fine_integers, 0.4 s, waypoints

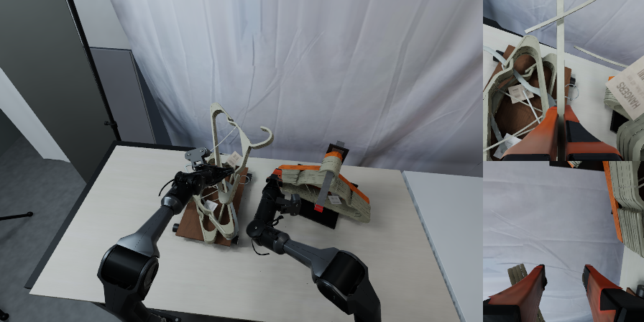R 451 -47 251, 97 -24 -2, -3 -5 -100, 44. L 464 162 228, 71 -24 -67, 7 -92 40, 5. Camera -95 46 946, 66 4 -75, 9 -100 2
45073,-4727,25059,-11423,13795,-14148,4374,46410,16229,22769,25694,3050,10466,459

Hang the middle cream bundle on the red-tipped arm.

43415,-4381,30749,-10193,14520,-12403,4444,49570,11715,25947,23029,2770,12984,0
